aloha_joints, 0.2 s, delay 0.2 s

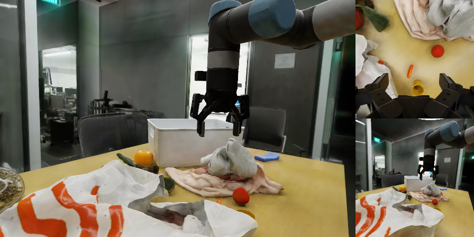R joints -196 -103 109 -95 -90 17, 414 19 200, -1 -1 -100, -54 -84 1, 85. Camera 107 493 301, 68 -72 -12, -72 -69 4
[-3.420, -1.800, 1.896, -1.663, -1.579, 0.294, 1.00]

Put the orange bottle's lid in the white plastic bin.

[-3.402, -1.803, 1.972, -1.738, -1.580, 0.052, 1.00]
